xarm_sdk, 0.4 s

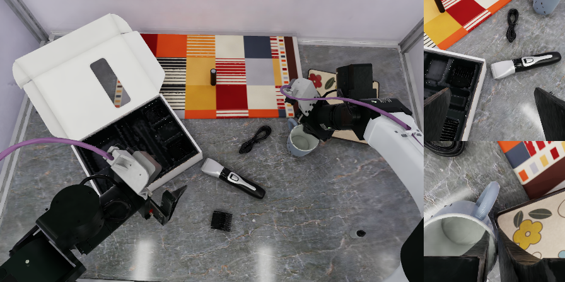R 433 -224 62, 33 40 -86, 85 -52 8, 7. L 260 103 214, 73 -61 -32, -64 -77 0, 86. Camera 129 8 757, 35 2 -94, 4 -100 0
right.set_servo_cartesian([432.6, -223.5, 62.0, 174.6, -30.8, 61.1])
right.set_gripper_position(72)
left.set_servo_cartesian([260.3, 103.3, 214.0, 179.4, -71.3, -39.2])
left.set_gripper_position(844)

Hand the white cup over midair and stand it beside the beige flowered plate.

right.set_servo_cartesian([415.7, -221.3, 47.5, 178.8, -30.6, 60.5])
right.set_gripper_position(0)
left.set_servo_cartesian([260.3, 103.3, 214.0, 179.4, -71.2, -39.2])
left.set_gripper_position(847)
